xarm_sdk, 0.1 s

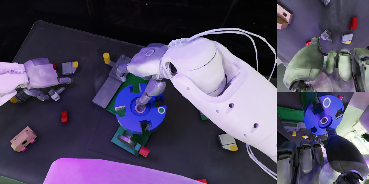R 429 72 235, -17 18 -97, -73 -68 0, 63, tips -53 -56 202, -50 -130 203, -21 -75 99, -2 -79 92, 15 -87 82. L 439 359 73, 15 19 -97, 83 -55 2, 72, tips -57 58 200, -57 142 201, -20 75 102, 0 77 96, 19 83 84. Camera 187 3 796, 38 9 -92, 24 -97 0
right.set_servo_cartesian([428.5, 71.6, 235.2, -180.0, 14.6, -46.9])
right.set_gripper_position(567)
right.move_thumb(-52.6, -56.5, 202.5)
right.move_index(-50.3, -130.0, 203.1)
right.move_middle(-21.0, -75.3, 98.9)
right.move_ring(-2.2, -78.8, 92.5)
right.move_little(14.8, -87.0, 81.6)
left.set_servo_cartesian([438.9, 358.7, 72.7, 178.7, -13.9, 56.6])
left.set_gripper_position(633)
left.move_thumb(-57.1, 57.7, 200.4)
left.move_index(-56.6, 141.9, 200.8)
left.move_middle(-19.7, 74.7, 102.0)
left.move_ring(0.4, 76.6, 95.6)
left.move_little(18.7, 83.1, 84.4)

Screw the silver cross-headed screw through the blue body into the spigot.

right.set_servo_cartesian([428.6, 71.7, 235.4, -180.0, 14.7, -47.0])
right.set_gripper_position(586)
right.move_thumb(-52.5, -56.9, 202.5)
right.move_index(-50.0, -129.5, 203.0)
right.move_little(14.7, -87.1, 81.6)
left.set_servo_cartesian([439.7, 360.8, 69.9, 178.4, -14.6, 56.7])
left.set_gripper_position(654)
left.move_thumb(-56.8, 58.3, 200.5)
left.move_index(-56.2, 141.0, 200.8)
left.move_middle(-19.8, 74.8, 101.9)
left.move_ring(0.3, 76.7, 95.5)
